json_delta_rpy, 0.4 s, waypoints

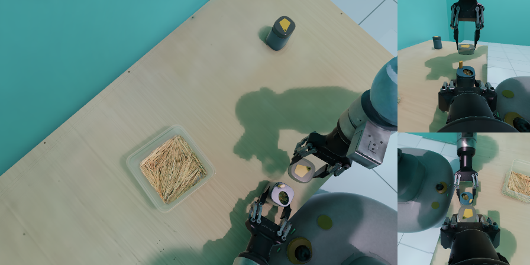R 294 -142 118, -6 36 -93, 99 16 0, 53. L 284 -74 37, 15 -88 -46, -99 -17 0, 55. Camera 449 38 756, 12 -14 -98, -76 -65 0

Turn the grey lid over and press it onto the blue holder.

{"right": {"position": {"x": -6.7, "y": 35.2, "z": -1.3}, "rotation": {"roll": 0.2, "pitch": 0.0, "yaw": 0.2}, "grip": 0.29}, "left": {"grip": 0.29}}
